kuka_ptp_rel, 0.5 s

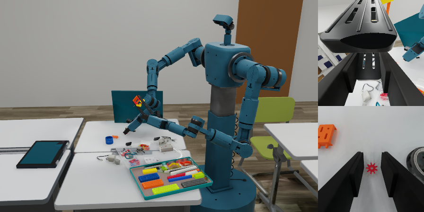R joints -25 99 142 53 -139 70 128, 605 -206 17, 60 -38 -70, -54 -84 0, 23. L joints -101 -85 107 -108 -74 44 79, 578 148 254, 51 -86 6, -77 -49 -41, 24. Camera 1036 1614 876, -32 -88 -34, -94 34 0

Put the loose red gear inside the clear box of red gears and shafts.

R: PTP_REL {A1 0.09, A2 0.07, A3 -0.04, A4 0.18, A5 -0.19, A6 0.20, A7 -0.08}
R: GRIP(18.1)
L: GRIP(0.0)
